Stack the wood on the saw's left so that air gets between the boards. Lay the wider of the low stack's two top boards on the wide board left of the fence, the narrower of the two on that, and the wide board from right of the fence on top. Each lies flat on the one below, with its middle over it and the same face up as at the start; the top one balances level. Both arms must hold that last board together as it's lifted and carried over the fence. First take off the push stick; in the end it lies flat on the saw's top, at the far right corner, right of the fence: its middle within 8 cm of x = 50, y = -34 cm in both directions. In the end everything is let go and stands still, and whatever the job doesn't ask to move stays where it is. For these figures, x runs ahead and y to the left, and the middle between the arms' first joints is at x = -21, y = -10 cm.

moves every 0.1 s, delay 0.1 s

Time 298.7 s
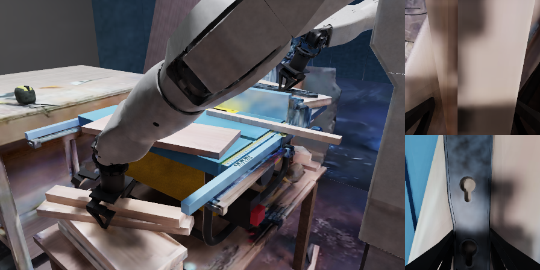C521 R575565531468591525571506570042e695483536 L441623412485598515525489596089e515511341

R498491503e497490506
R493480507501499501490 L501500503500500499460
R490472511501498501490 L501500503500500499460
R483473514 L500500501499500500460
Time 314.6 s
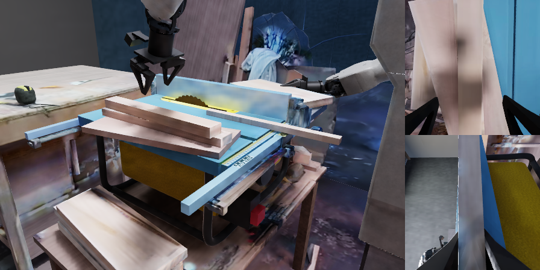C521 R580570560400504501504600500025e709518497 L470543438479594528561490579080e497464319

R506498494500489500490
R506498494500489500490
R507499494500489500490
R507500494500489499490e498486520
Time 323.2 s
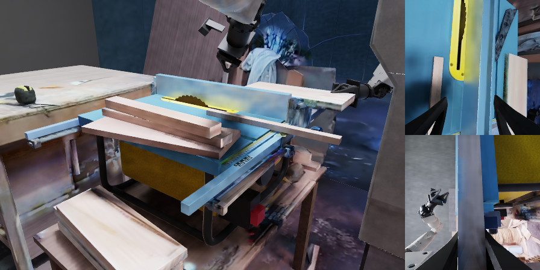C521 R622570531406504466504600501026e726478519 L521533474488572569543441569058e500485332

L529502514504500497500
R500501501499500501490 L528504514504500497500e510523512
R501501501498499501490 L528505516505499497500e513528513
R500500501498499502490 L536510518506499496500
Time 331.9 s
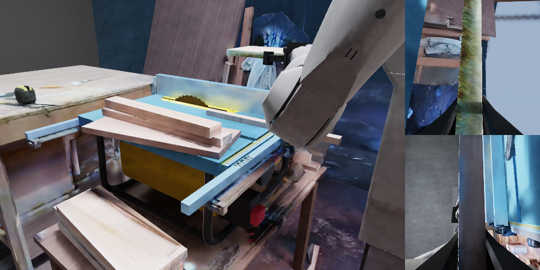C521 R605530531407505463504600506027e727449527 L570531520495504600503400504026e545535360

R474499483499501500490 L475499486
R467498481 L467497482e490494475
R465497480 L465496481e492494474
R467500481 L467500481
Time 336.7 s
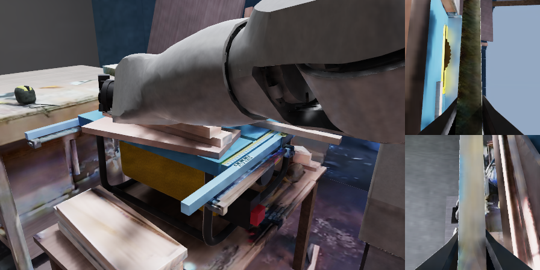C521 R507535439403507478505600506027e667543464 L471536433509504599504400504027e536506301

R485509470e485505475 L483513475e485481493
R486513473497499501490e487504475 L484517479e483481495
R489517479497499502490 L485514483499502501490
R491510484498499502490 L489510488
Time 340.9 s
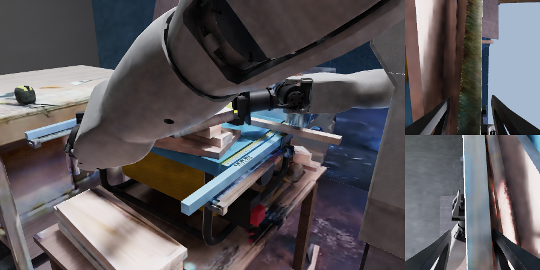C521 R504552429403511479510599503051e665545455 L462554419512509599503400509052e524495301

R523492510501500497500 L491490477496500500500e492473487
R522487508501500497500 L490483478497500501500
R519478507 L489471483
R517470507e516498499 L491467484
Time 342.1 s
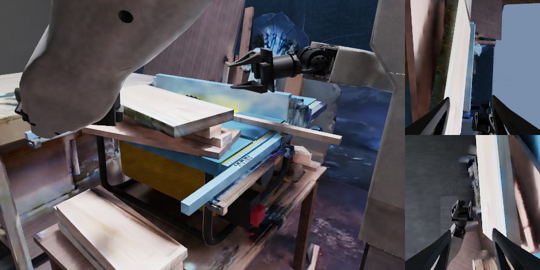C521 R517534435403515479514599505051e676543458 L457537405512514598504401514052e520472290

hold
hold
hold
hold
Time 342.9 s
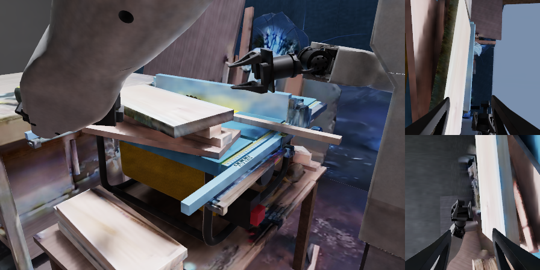C521 R517535435403515479515599505051e676543458 L457537405512514598504401514052e520472290

hold
hold
hold
hold
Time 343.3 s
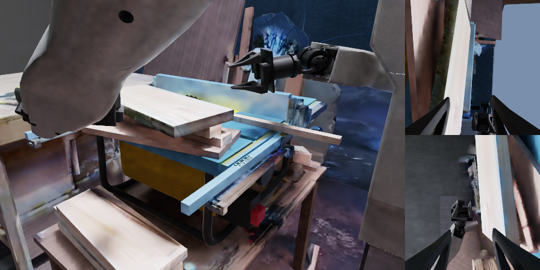C521 R517535435403515479515599505051e676543458 L457537405512514598504401514052e520472290

done
